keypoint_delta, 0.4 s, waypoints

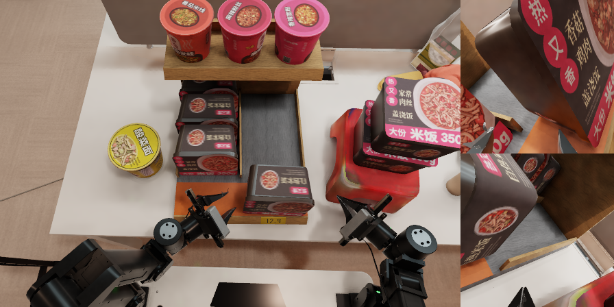R 280 734 186, -60 18 78, 55 -61 57, 0. L -8 771 186, 79 14 60, 48 46 -74, 43. Camera 873, 0 92 39, 100 0 0

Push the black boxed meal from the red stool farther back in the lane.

R581443475531492526542506522 L542490442459533549419557538
